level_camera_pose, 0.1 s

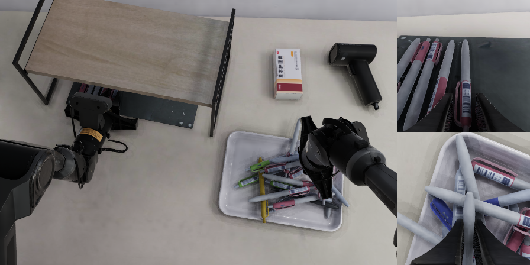R 236 832 264, 9 98 20, 20 17 -96, 9. L -202 861 431, 20 36 91, 98 0 -21, 21. Camera 877, 0 93 37, 100 0 0
R559708316509598520520517404009 L449715358520536591598500479021

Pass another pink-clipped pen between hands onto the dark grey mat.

R559707315509598519520517404000 L449714355520536591598500479021
